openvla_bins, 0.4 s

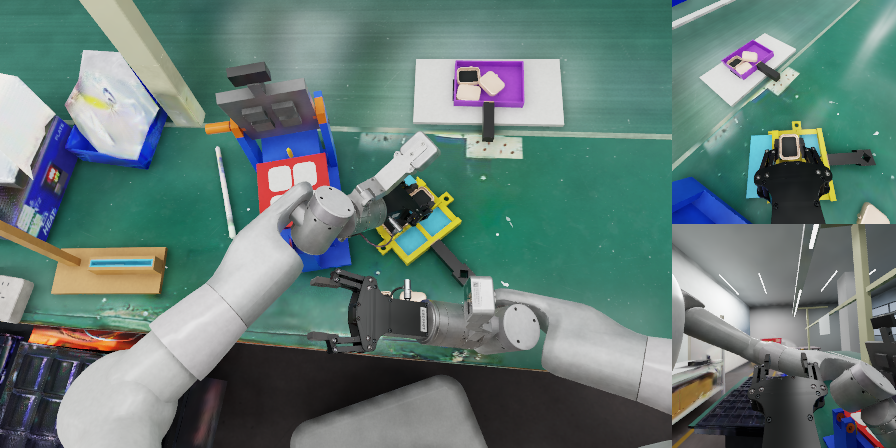R -14 100 584, -92 -17 -35, 4 -94 35, 56. L 145 -46 874, 65 -17 74, 60 72 -35, 37. Camera 857, -12 -35 -93

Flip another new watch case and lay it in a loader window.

128 128 128 128 128 128 205 128 129 130 128 129 128 87
